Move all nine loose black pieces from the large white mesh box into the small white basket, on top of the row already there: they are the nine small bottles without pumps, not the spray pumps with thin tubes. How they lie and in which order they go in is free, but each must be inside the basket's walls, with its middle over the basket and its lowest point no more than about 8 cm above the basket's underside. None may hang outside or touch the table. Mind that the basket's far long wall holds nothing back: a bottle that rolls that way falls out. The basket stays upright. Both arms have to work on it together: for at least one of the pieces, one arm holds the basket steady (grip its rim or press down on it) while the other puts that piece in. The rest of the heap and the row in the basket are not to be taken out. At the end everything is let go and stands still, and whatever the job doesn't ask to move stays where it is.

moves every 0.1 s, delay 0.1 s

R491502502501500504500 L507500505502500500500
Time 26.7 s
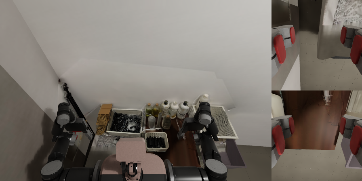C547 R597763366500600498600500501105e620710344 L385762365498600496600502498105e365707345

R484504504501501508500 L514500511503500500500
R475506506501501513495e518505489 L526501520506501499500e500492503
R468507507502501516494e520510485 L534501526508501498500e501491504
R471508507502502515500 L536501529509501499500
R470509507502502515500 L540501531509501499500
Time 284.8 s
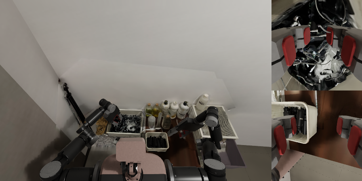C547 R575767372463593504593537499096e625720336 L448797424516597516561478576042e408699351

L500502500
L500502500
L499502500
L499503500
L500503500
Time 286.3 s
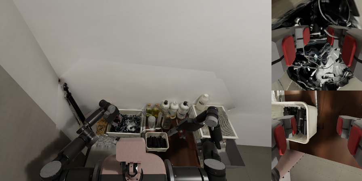C547 R575767372463593504593537499096e625720336 L447801423516598516560478577044e408700351

L500503500
L500503500
L500503500
L500503500
L500502500
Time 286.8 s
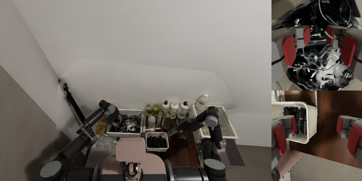C547 R575767372463593504593537499096e625720336 L446802424516597516560478577041e408701351

L500502500
L500502500
L500503500
L500503500
hold
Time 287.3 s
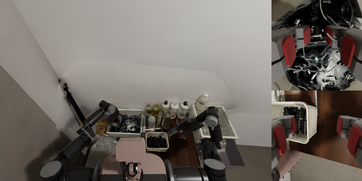C547 R575767372463593504593537499096e625720336 L446803424516597516560478577042e409701351

L500501500
L500502500
L501503500
L500500500
L500500500
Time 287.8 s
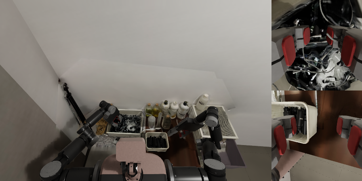C547 R575767372463593504593537499096e625720336 L446804424516597516560478577043e409701351

L497500497
L499497498
hold
hold
hold
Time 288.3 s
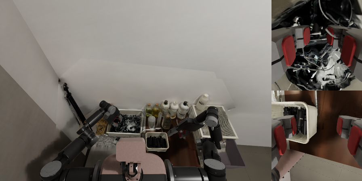C547 R575767372463593504593537499096e625720336 L447803423516597516561478576043e408702351

hold
hold
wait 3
L500501501
L500502502
L500501502
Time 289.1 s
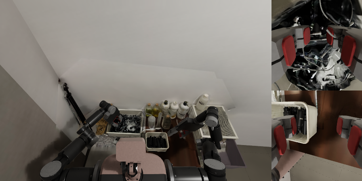C547 R575767372463593504593537499096e625720336 L447803423516597516560478577043e408702351

L500500500
hold
hold
hold
hold
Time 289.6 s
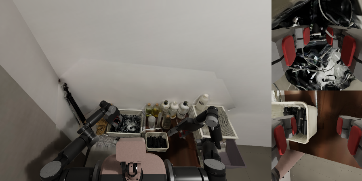C547 R575767372463593504593537499096e625720336 L447803424516597516560478576043e410700351

hold
L500499501
L500498501
L500498501
L500498501
L501498501
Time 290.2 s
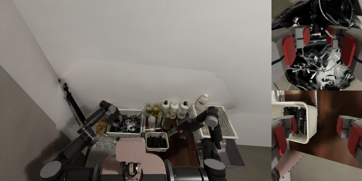C547 R575767372463593504593537499096e625720336 L447803424516597516560478577043e410699351

L500499502
L500500503
L500500502
L500500502500500500500e497500501
L500500503
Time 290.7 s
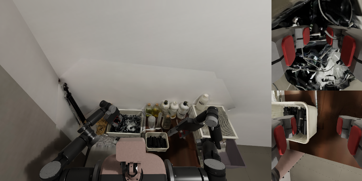C547 R575767372463593504593537499096e625720336 L447803424516597516560478577043e411697351

L500500503501500500500
L500500500
L500500500
hold
hold
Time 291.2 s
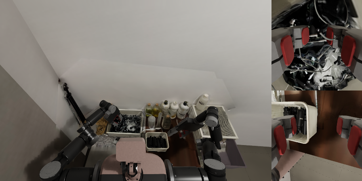C547 R575767372463593504593537499096e625720336 L447803426516597517560476576043e411697351

hold
hold
hold
hold
hold
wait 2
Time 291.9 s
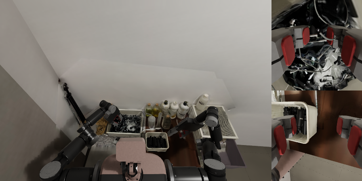C547 R575767372463593504593537499096e625720336 L447803426516597517560476576043e411697351

hold
hold
hold
hold
hold
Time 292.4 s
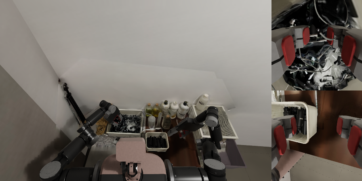C547 R575767372463593504593537499096e625720336 L447803426516597517560476576044e411697351

hold
hold
hold
hold
hold
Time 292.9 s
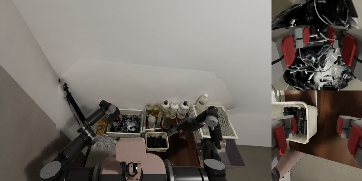C547 R575767372463593504593537499096e625720336 L447803426516597517560476576045e411697351

hold
hold
hold
hold
hold
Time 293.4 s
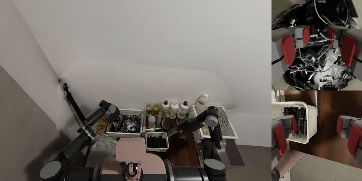C547 R575767372463593504593537499096e625720336 L447803426516597517560476576043e411697351

hold
hold
hold
hold
hold
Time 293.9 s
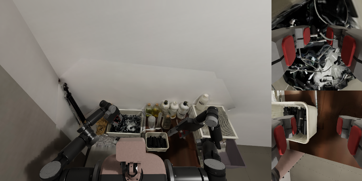C547 R575767372463593504593537499096e625720336 L447803426516597517560476576041e411697351

hold
hold
hold
hold
hold
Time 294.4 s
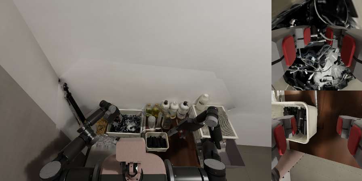C547 R575767372463593504593537499096e625720336 L447803426516597517560476576041e411697351

hold
hold
hold
hold
hold
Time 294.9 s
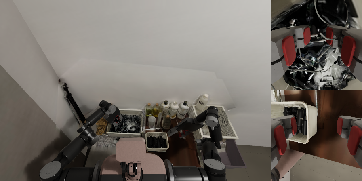C547 R575767372463593504593537499096e625720336 L447803426516597517560476576042e411697351

hold
hold
hold
hold
hold
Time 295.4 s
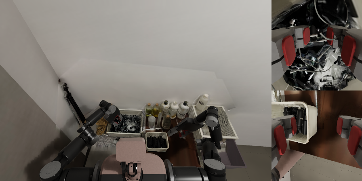C547 R575767372463593504593537499096e625720336 L447803426516597517560476576044e411697351

hold
hold
hold
hold
hold
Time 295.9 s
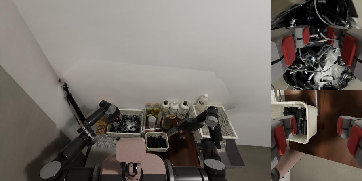C547 R575767372463593504593537499096e625720336 L447803426516597517560476576045e411697351

hold
L499500500
L498500500
L498500500
L498499500500501501500
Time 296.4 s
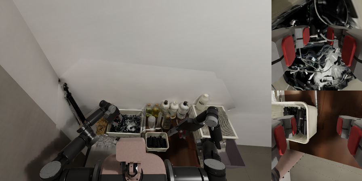C547 R575767372463593504593537499096e625720336 L447802426516597517560476576044e410697351

L497499500e503494500
L497499500
L497499501
L498499501
L498500500
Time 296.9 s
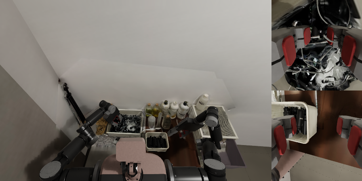C547 R575767372463593504593537499096e625720336 L446803425516597517561477576043e409697351

L498500500500501501500
L498500501
L498500501
L497500501
L497500501501501500500
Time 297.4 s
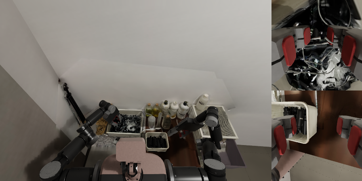C547 R575767372463593504593537499096e625720336 L445803425515597517562478575043e409697351

L498500501
L497500501
L498501500
L499502500
L499502500e502499500
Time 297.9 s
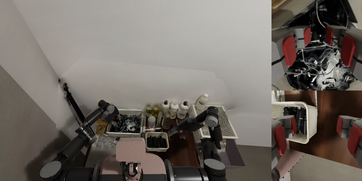C547 R575767372463593504593537499096e625720336 L444802427515597518562476575042e406699352

L499502500e504497500
L499503500e505497499
L500503500e506497499
L500502499e506498499
L500502500e506497499
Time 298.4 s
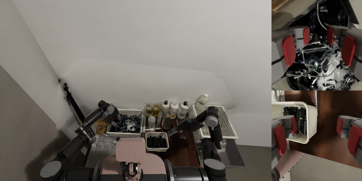C547 R575767372463593504593537499096e625720336 L443803427515597518563476574043e406700352

L500503500e508496499
L500500500
L500500500
L499500500
L500498499
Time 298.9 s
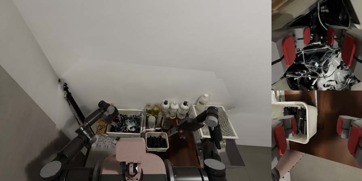C547 R575767372463593504593537499096e625720336 L443804427515597518562476575043e406700352

L500498499
hold
hold
hold
L499500500501500502494
L498499501501500504494
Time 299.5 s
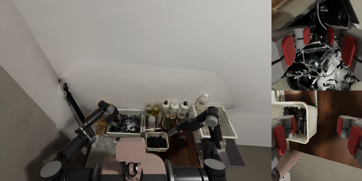C547 R575767372463593504593537499096e625720336 L443803427514597518562477575038e406700352

L499500501501500504500e510497499
L498499501501500504506
hold
L500500501
L500501501
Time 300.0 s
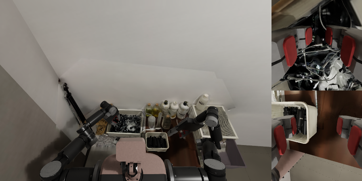C547 R575767372463593504593537499096e625720336 L442804427509598519563479575035e409700351

L500502500e498507500
L500502500e497508500
Le496507500
L499502501e496507500
L500502501e496506500
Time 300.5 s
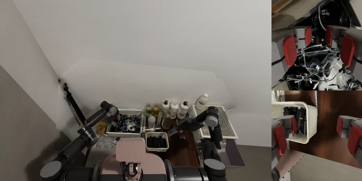C547 R575767372463593504593537499096e625720336 L442804427509598520563479575035e410699351

L500502500e495507500
Le494508501
Le493508501
L499500499e489513501
Le489513501
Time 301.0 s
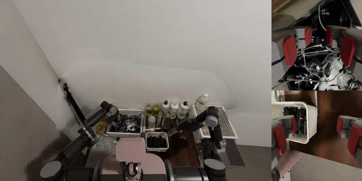C547 R575767372463593504593537499096e625720336 L442805427509598520564479574035e411699351

L500501500e491511501
Le494508500
Le495506500
Le495506500
hold
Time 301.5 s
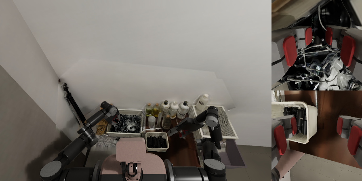C547 R575767372463593504593537499096e625720336 L442805427509598520564479574035e409701351

hold
L500499500
L500498500
L500498500
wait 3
L500499499501500503496
L501499498502500506500
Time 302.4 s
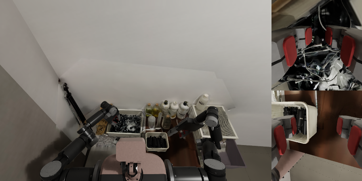C547 R575767372463593504593537499096e625720336 L442804427508598520564479574032e409701351

L502500499502500504500
L501502500
L501502500500500500495
L500502500500500500495
L500502501
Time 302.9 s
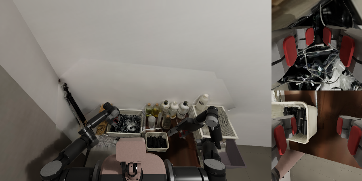C547 R575767372463593504593537499096e625720336 L442805426504598521565481574024e411703350

L500502500
L500502500500499500496
L500502500500499500495
hold
L498500500e496507500
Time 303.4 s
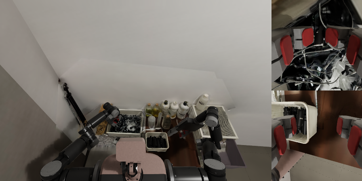C547 R575767372463593504593537499096e625720336 L442805427505598521565481574016e411702350

L499498500
hold
hold
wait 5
L500498500
L500497500
